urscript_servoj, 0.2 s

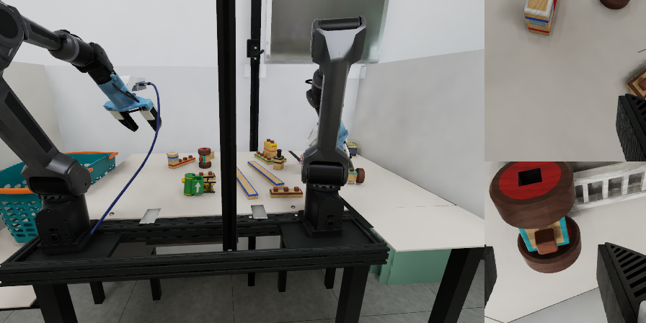R joints -18 85 -46 -36 53 -60, 223 -474 79, -1 -49 -87, 90 -38 21, 58. L joints -9 65 -52 -19 48 26, 292 191 188, 51 -30 -80, -44 -90 6, 79. Camera -494 -54 318, 95 -8 -31, -9 -100 0
servoj([-0.3078, 1.4838, -0.8080, -0.6240, 0.9185, -1.0399]) # right
rq_move(100) # right
servoj([-0.1624, 1.1274, -0.9006, -0.3244, 0.8462, 0.4465]) # left
rq_move(44) # left

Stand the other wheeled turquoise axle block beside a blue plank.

servoj([-0.2874, 1.4215, -0.7988, -0.5784, 0.9198, -0.9657]) # right
rq_move(96) # right
servoj([-0.2220, 1.2532, -0.9597, -0.3629, 0.7968, 0.4968]) # left
rq_move(42) # left
